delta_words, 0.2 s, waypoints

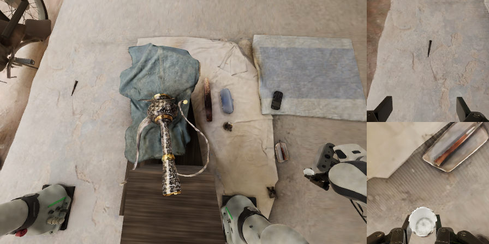R 568 597 -123, 8 97 -22, 62 13 78, 34. L -718 294 89, 3 88 47, 100 -1 -4, 88. Camera 685, -2 98 20, 100 2 0

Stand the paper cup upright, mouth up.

R right 18 down 10 away 15 tipaway 6 ccw 3 tipleft 11 close 34
